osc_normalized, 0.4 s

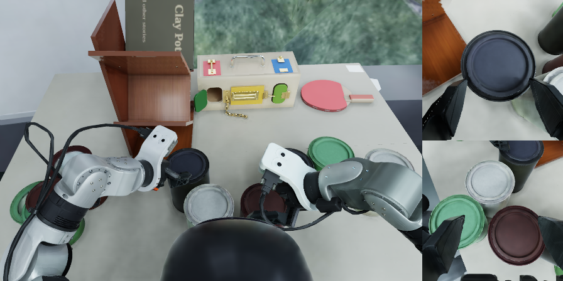R 270 -59 212, 27 66 -70, 92 -39 -1, 80. L 366 109 164, 58 -39 -71, -55 -84 1, 68. Camera 7 7 674, 65 4 -76, 3 -100 -3

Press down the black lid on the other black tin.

[0.000, 0.000, 0.000, 0.000, 0.000, 0.000, -1.00, 0.070, -0.061, -0.004, 0.003, 0.010, 0.008, 0.86]
